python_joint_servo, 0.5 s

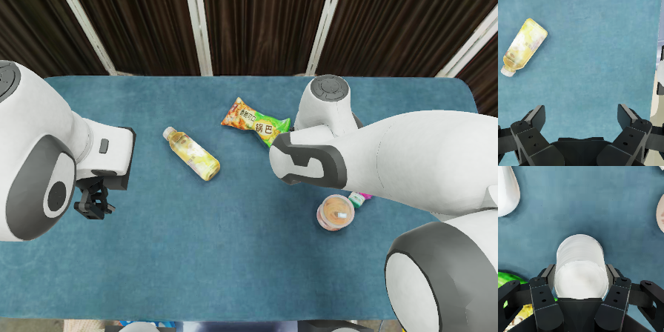R joints 2 16 9 -136 -6 152 57, 496 -147 61, 0 -1 -100, -100 -7 0, 59. L joints -1 -41 1 -154 1 114 45, 328 251 302, 1 0 -100, -100 1 -1, 85. Camera 148 -5 892, 36 0 -93, 3 -100 1
right.servo_j([0.036, 0.284, 0.159, -2.372, -0.102, 2.648, 0.998])
right.gripper.move(0.059)
left.servo_j([-0.015, -0.723, 0.019, -2.694, 0.016, 1.981, 0.788])
left.gripper.move(0.085)

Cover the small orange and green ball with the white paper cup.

right.servo_j([0.035, 0.275, 0.163, -2.375, -0.100, 2.643, 1.000])
right.gripper.move(0.085)
